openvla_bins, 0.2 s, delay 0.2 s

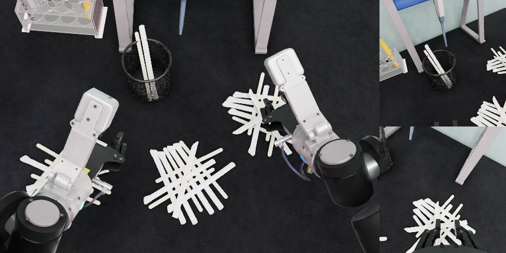R 152 -50 852, -20 -43 88, 88 -48 -3, 23. L -133 12 803, 23 -47 86, 89 46 1, 22. Camera 855, 2 -38 -93

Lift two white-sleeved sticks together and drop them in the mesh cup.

125 132 132 110 130 127 78 140 139 127 112 124 123 78
